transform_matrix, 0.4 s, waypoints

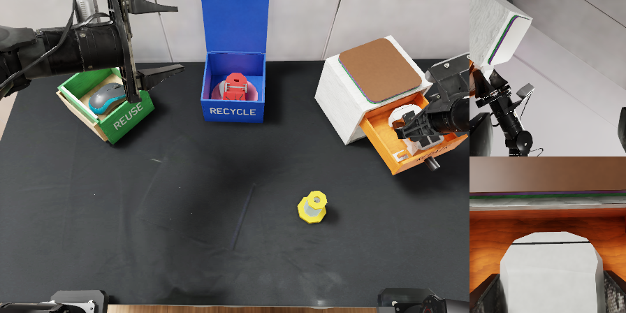R 370 -340 122, 47 19 -86, 39 -92 1, 60. L 390 104 331, 41 -86 -30, 61 2 79, 78. Camera -1 -5 718, 44 3 -90, 0 -100 -3
right matrix: 0.793 0.394 0.465 0.370 0.346 -0.919 0.189 -0.340 0.502 0.011 -0.865 0.122; gripper: 0.060
left matrix: 0.675 0.612 0.412 0.390 0.508 0.019 -0.861 0.104 -0.534 0.791 -0.298 0.331; gripper: 0.078

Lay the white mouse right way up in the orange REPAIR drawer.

right matrix: 0.797 0.383 0.467 0.371 0.331 -0.924 0.192 -0.340 0.505 0.002 -0.863 0.112; gripper: 0.049
left matrix: 0.672 0.614 0.414 0.390 0.513 0.016 -0.858 0.104 -0.533 0.789 -0.304 0.331; gripper: 0.079
